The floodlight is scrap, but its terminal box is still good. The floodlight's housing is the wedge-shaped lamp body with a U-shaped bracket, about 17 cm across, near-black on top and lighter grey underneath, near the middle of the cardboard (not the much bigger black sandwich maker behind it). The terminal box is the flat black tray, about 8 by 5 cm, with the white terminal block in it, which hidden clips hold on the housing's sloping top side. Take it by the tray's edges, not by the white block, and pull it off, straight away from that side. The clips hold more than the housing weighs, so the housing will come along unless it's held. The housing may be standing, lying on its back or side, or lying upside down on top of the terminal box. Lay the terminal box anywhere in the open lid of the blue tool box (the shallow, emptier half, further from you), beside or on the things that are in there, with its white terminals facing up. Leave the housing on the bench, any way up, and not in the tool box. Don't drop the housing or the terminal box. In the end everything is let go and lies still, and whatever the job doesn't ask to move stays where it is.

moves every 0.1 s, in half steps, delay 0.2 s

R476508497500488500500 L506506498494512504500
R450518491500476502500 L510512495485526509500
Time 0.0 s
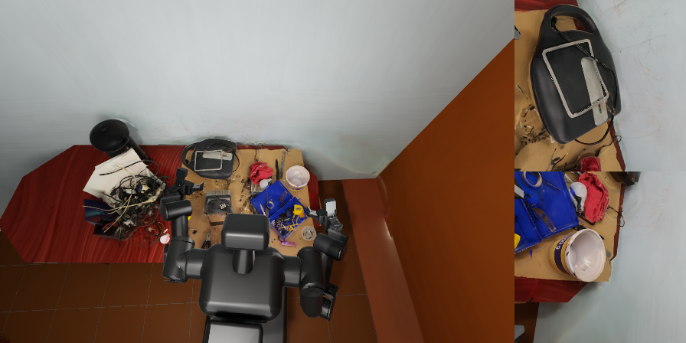C562 R582796361484556581598498521107e568792246 L421801397527560575594501465107e418795284

R441528487500470502500 L508512496483530513494
R443528485500472502500 L508512496483530513494
R443528485498472502500e536478470 L510512497483530513492
R443528487498470502500e545476476 L508512496483530513495
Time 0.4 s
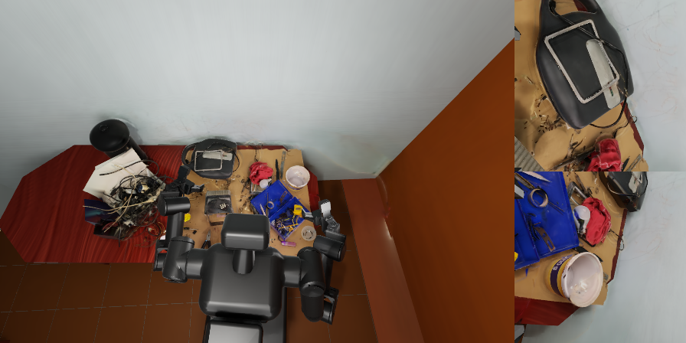C562 R573799360470555578593498537107e569790243 L424804396536568563586502449104e408791288

R447528485498470500500 L508512496483530513494
R443528485498472502500 L508512496483530513500
R441526487500472502500 L508510498483532513495
R441526487500470502500 L508510498485532513500
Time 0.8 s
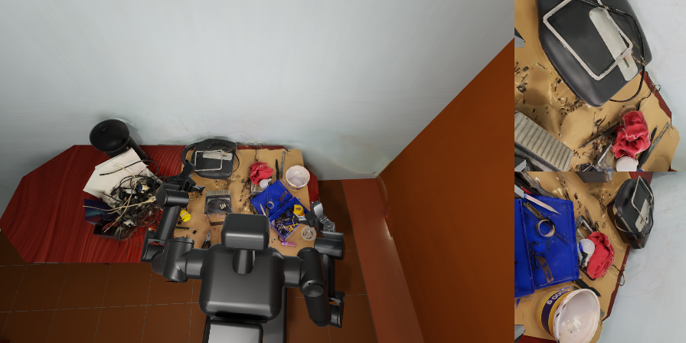C562 R561803358454554570583499556107e575786239 L426807394542579545573500431096e396783294

R441526485498470502500e536488506 L506510498485530511495
R443526487500470502500e535490512 L508512496483530511500
R442524489500470502500 L508510498483530513494
R440524489500472502500 L508508498483530513500
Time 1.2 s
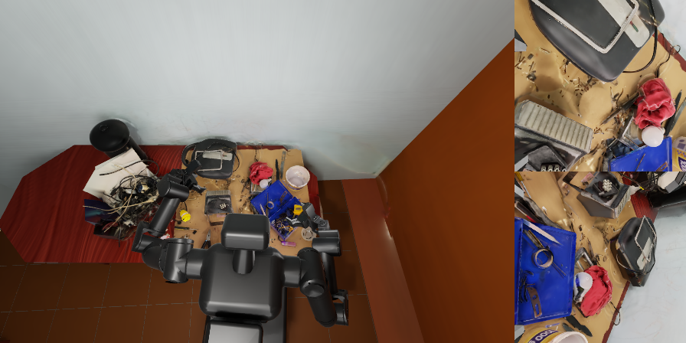C562 R549808355439553559569499572107e580785239 L429810393544586525555496417091e390775302

R440520491502472502500 L508510498485530511494
R442522489500470502500 L510510501485530511500
R448520491500472500500 L510512499485526511495
R458516494502478500500 L510510501489522509500
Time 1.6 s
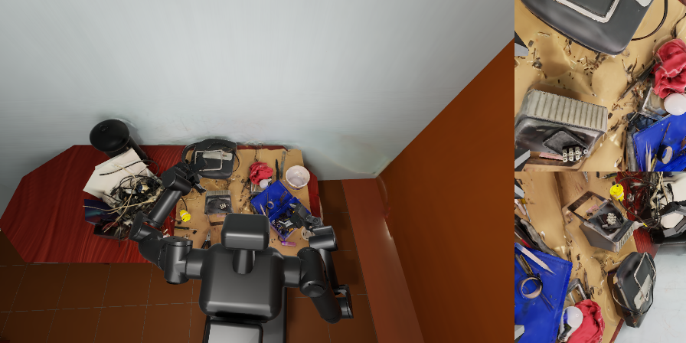C562 R536812353427552545553500585107e585784243 L432813391540591504536488407084e388768311

R464514496502482502500 L510510499492518508500e498470532
R480510497500490500500 L508504500494510504500e493472522
R486506499500492500500 L498500502496510506500
R484506497500490500500 L502504500496510504500
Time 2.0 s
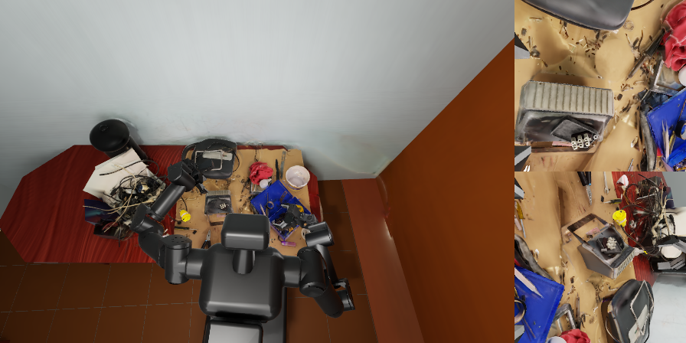C562 R528815351421551534540500592107e587785249 L434815390535593491523482404081e389764317

R482506497500490500500 L506506498496510504500
R486504499500492500500 L508506498496508504500e499480516
R488504499 L508504500498506502500e497478516
R490504499500494500500 L498500502498506504500
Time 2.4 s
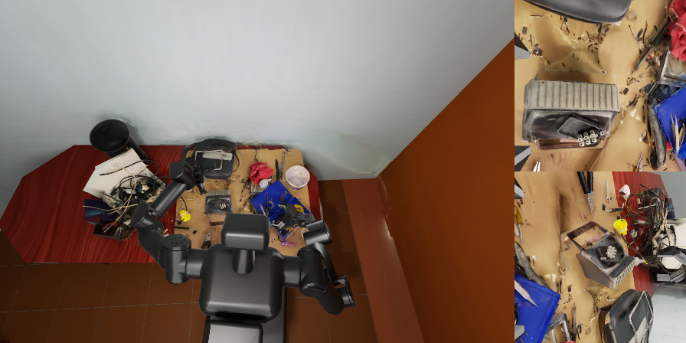C562 R525817351419550529534500594107e588786251 L435816390532594485517479404081e389762320

R490504499502494500500 L500502502498506502500
R492504500502494500500 L502504500498506502500
R492504500 L506502498e499484512
R496502500 L504500500e497484510
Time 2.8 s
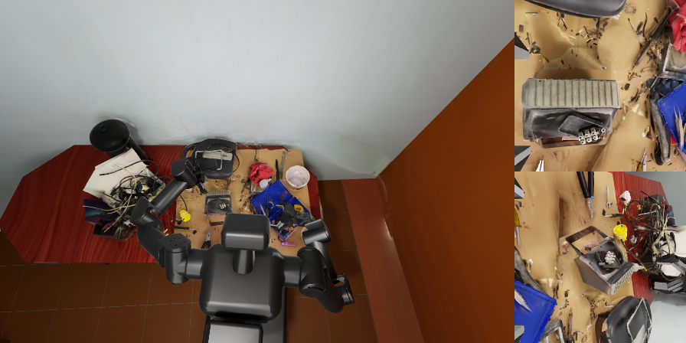C562 R523817350417550526530500595107e588786253 L435817390530594483513478403081e389759322

L496498502
hold
hold
hold
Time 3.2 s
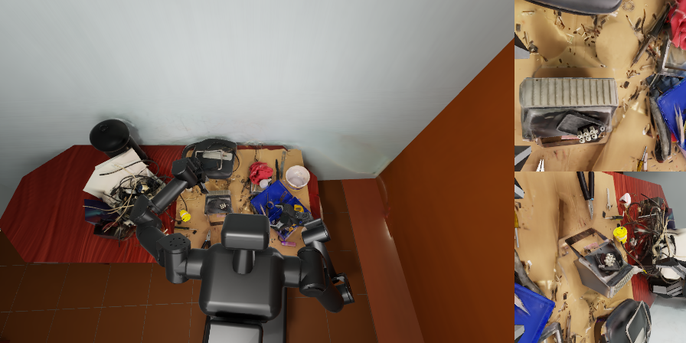C562 R522818350417550525529500596107e588786253 L436817390529594482512478403081e389757323

hold
L500520500498500502500
L502536500498498502500
L506540498
L506526496
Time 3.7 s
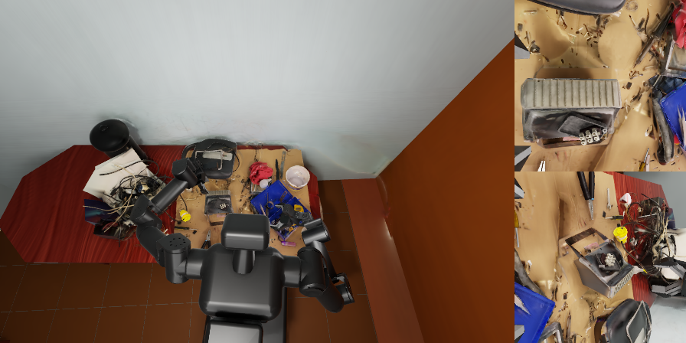C562 R522818350417550525529500596107e588786253 L435819390529594482513477403080e389758323

L506522496
L508522496
L510520495e502498504
L508516494e500494504
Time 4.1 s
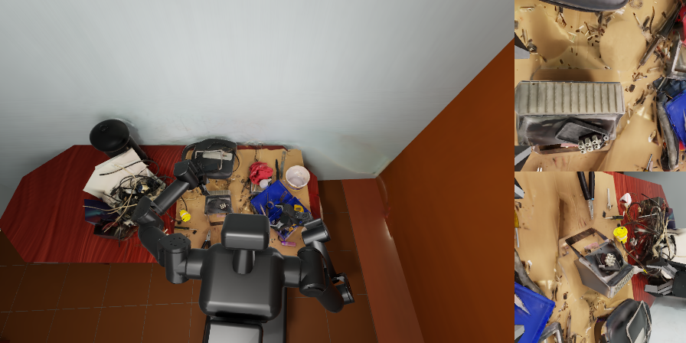C562 R522818350417550525529500596107e588786253 L436824390529594482513477404080e390760323

L500512498
L500512498
L502512498
L504514496
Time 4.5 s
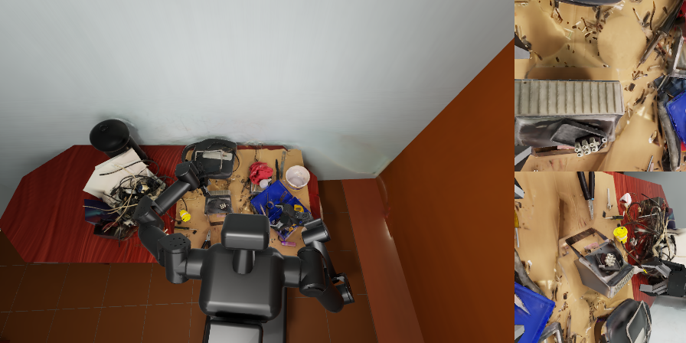C562 R522818350417550525529500596107e588786253 L437827389529594481513477404080e391760324

L506510496
L506506496
L504504498
L504504498
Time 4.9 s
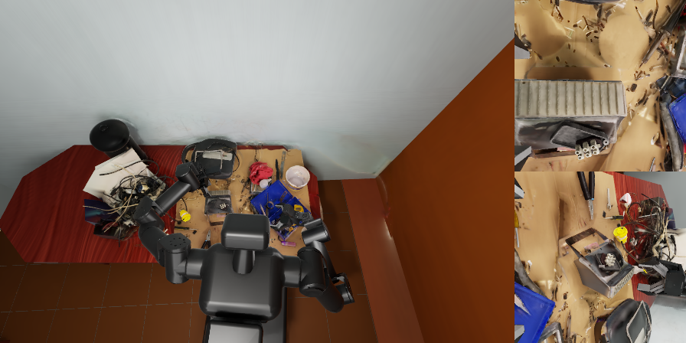C562 R522818350417550525529500596107e588786253 L437829389528594481513477404080e391760323

L504502500
hold
hold
hold
hold
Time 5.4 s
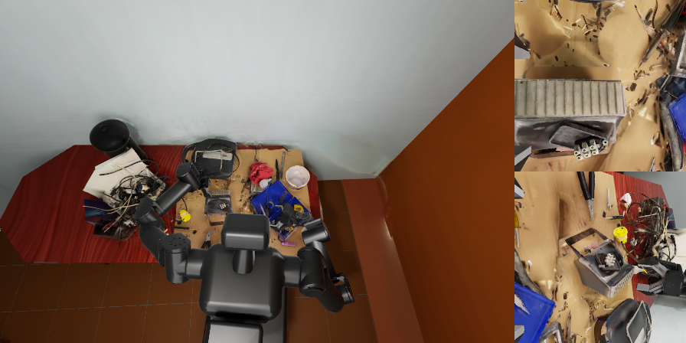C562 R522818350417550525529500596107e588786253 L438830388529594481513477404080e391760323

L504512498
L506522496
L506526492
L504522494
L504518494
L502514496
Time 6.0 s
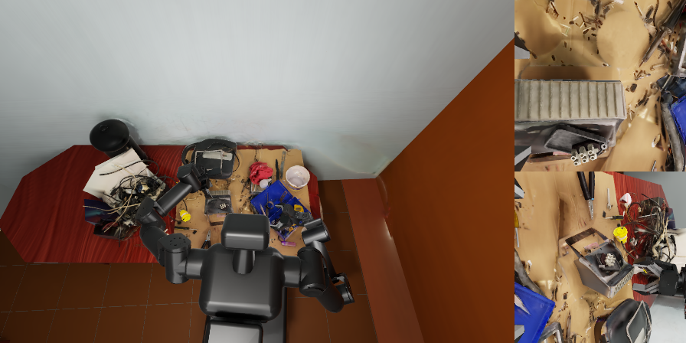C562 R522818350417550525529500596107e588786253 L439833388529594481513477404080e392762323

L502512496
L502512496
L504512496
L502512496
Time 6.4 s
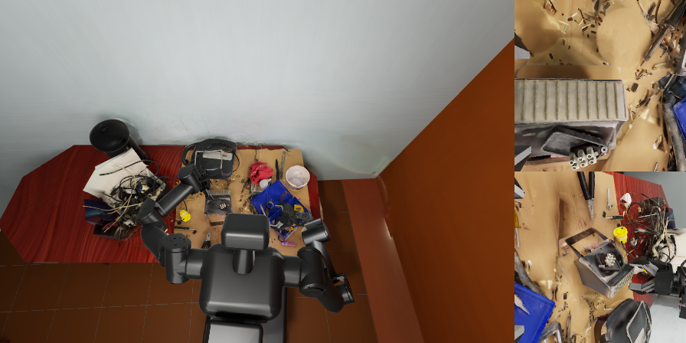C562 R522818350417550525529500596107e588786253 L439836387529594481513477404080e393763323

L500508498498500500460
L500504500498500500460
L500500500500500500460
L500498500500500500460
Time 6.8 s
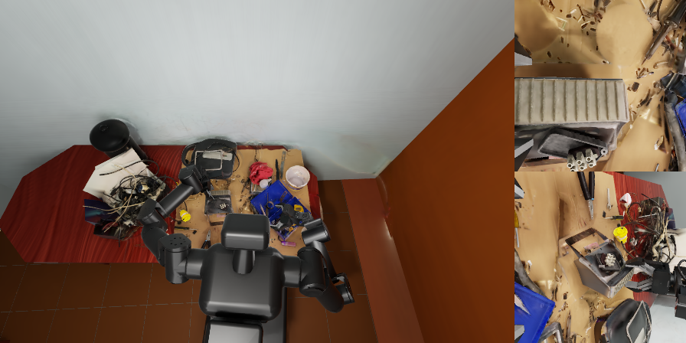C562 R522818350417550525529500596107e588786253 L440837387529594481513476404060e393763323

L500500500500500500460
L500500500500498500460
L500500498500498500460
L500500500
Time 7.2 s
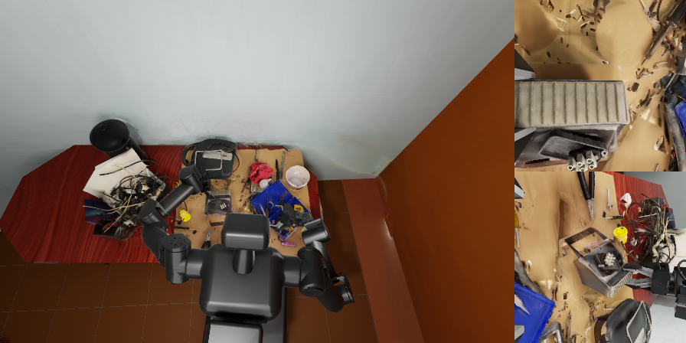C562 R522818350417550525529500596107e588786253 L440837387529594481513476404044e393764323

L500500500
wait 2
L500474498
L500448496500498500490
L506452494502482500490
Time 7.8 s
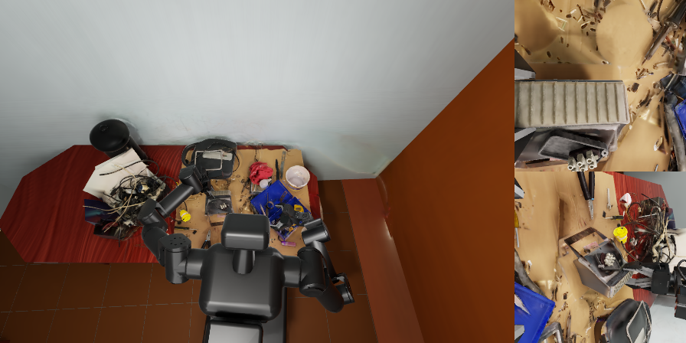C562 R522818350417550525529500596107e588786253 L440837387529594481514476404044e393763323

L510468493504466500490
L517484481500464498490
L517488479500466498490
L511492489500478498490
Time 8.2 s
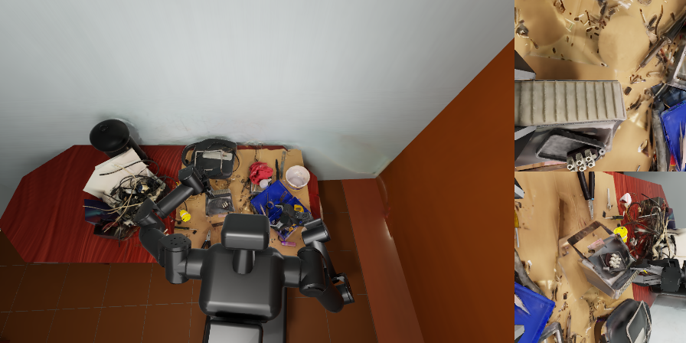C562 R522818350417550525529500596107e588786253 L441830384531594486530476407043e391763321

L511494487500482498490
L503496488502476500490
L505494488502478498490
L506496492500488498490
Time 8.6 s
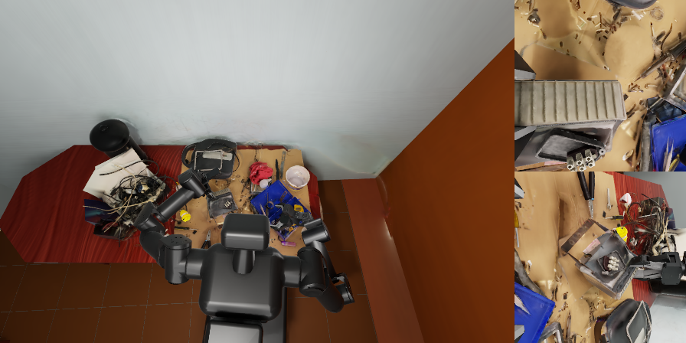C562 R522818350417550525529500596107e588786253 L442830381533594492547476415043e391766317

L506496494500488498490
L504496494502484498490
L504494492502482498490
L503496490500482498490
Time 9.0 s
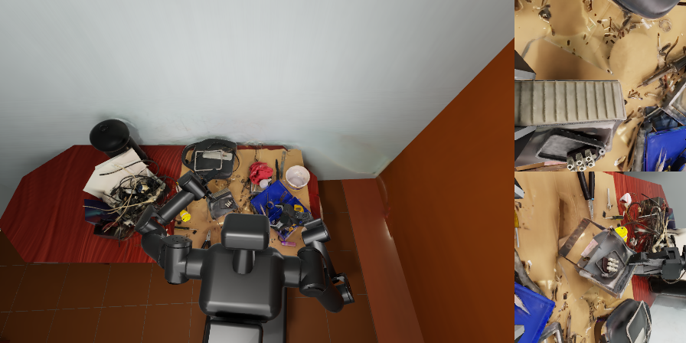C562 R522818350417550525529500596107e588786253 L442829379534594496557477421043e392769315

L504496496500490498490
L504496500
L504494504
L502494504
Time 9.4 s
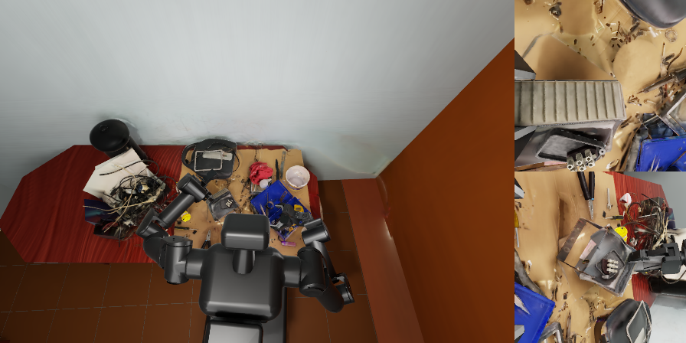C562 R522818350417550525529500596107e588786253 L442830377534594499564476427043e393772312

L502494504
L502494504
L502496504
L502498502
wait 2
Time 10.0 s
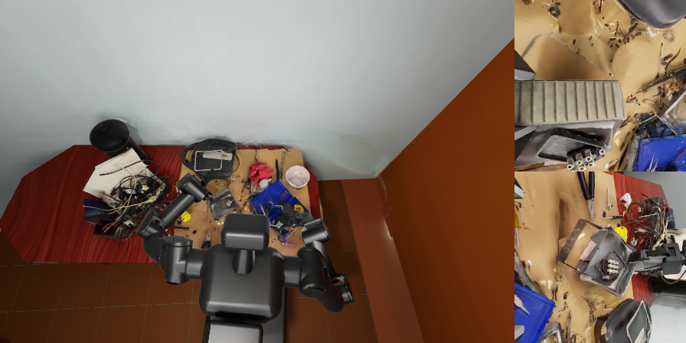C562 R522818350417550525529500596107e588786254 L443829377535594499564476427043e393773312

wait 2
R472506509508494492494 L500510500504500494490
R445512517517490485494 L500520500507500488490
R445506515515490487500 L498522494505500490490
R443506515515490487493 L498524492505500490490
R435508521519488485494 L498526496507500488490
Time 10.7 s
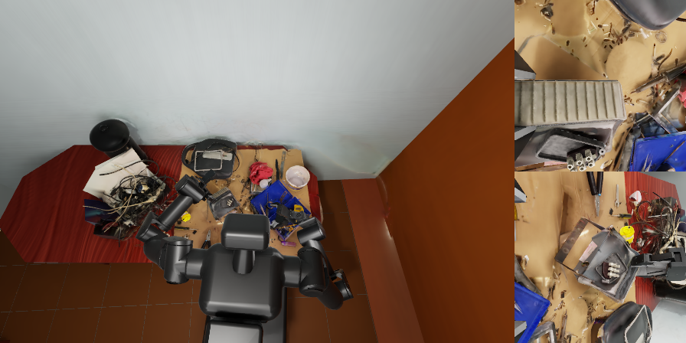C562 R516820352420554526525491596102e587787257 L443831378539592503562476426043e393775308

R443504515515488489500 L498524494503500490490
R445506517515490489493 L498516494
R437510521519490485494 L500508496
R443506513515490489500 L500506498
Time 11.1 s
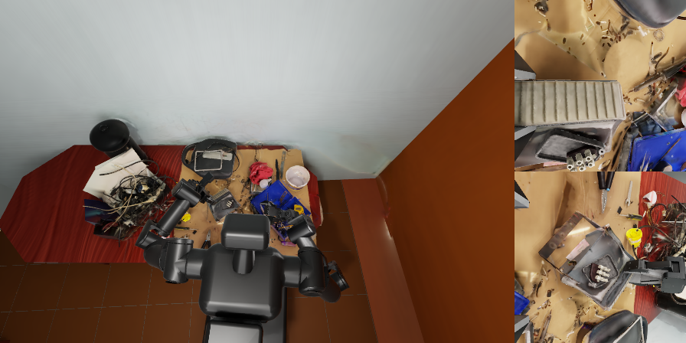C562 R505822356424559526516478596095e584790264 L442835378545589506561474425043e393778303

R443506515515490489493 L500506500
R439512523519488483494 L500506500
R443506515515488487495 L502506500
R445506517515490489493 L502506500
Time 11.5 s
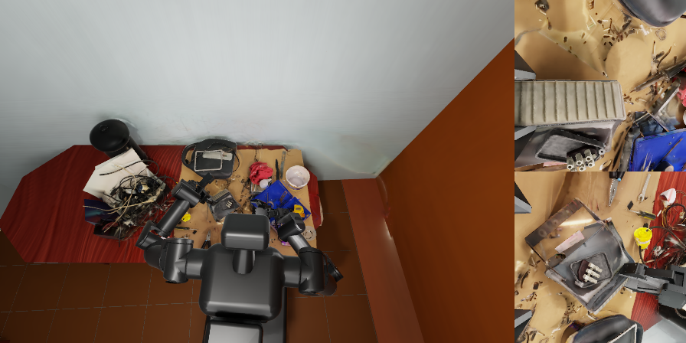C562 R493824359429564529507465593087e580792272 L442836377545589505560474425043e393778302

R445510519517492487494 L500506500
R443506515515490487500 L500506498
R468502508508494492500 L500504498
R476502509506496494493
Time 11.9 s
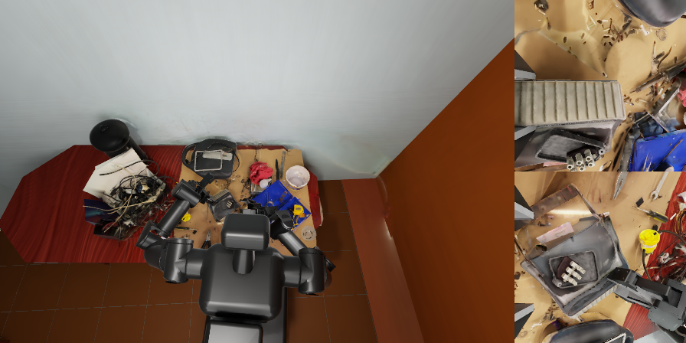C562 R482826363433567532496454589080e574793279 L442836377545589505560474425043e393778302

R476506509508496492493 L502504500
R472502509508494494495
R478502507506496496500
R484502507504498496500
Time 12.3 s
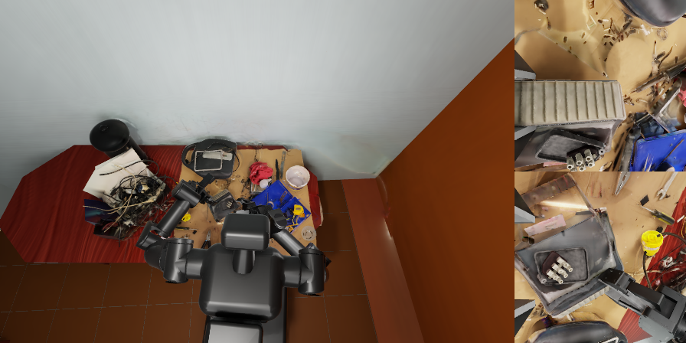C562 R477827364436569534491450586073e571794283 L442837377545589506560474425043e393778302

R486502505504498496500e499496522
R488502505e503494522 L500504498
R490502503502496496500
R492504504502496496500
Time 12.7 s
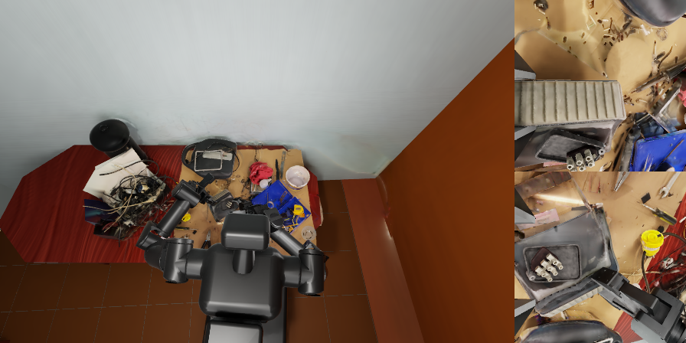C562 R473827365437569535488447584073e569793286 L442837378545589506560474425043e393778302

R490502505504498496500
R492500504
R496500502
hold
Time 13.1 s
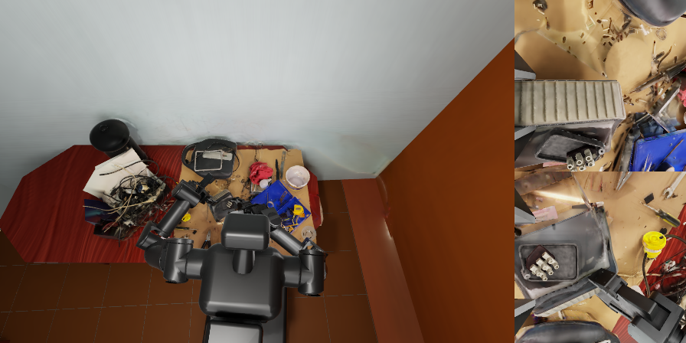C562 R472828366438570535486445583073e569793289 L442837378545589506560474424042e393778302

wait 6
R481516511496500498500
R465534520494500496500 L500504498
R471522513 L500504498
R477520511496500498500 L500504498
